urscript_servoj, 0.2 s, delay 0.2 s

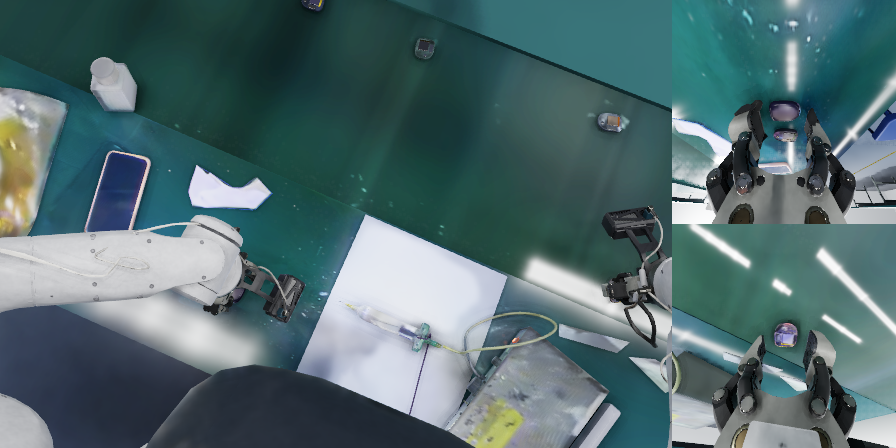R joints -29 -58 32 -40 -39 -27 62, 526 -358 23, 11 7 -99, 55 -83 0, 56. L joints 51 -37 -17 -108 57 -31 -65, 259 234 14, 0 0 -100, -100 0 0, 55. Camera 194 15 1047, 22 10 -97, 41 -91 0
servoj([-0.5000, -1.0081, 0.5529, -0.6984, -0.6755, -0.4693, 1.0862]) # right
rq_move(137) # right
servoj([0.8927, -0.6373, -0.2931, -1.8849, 0.9931, -0.5489, -1.1271]) # left
rq_move(140) # left

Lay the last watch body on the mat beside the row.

servoj([-0.4975, -1.0383, 0.5405, -0.6358, -0.6966, -0.4834, 1.0403]) # right
rq_move(222) # right
rq_move(138) # left
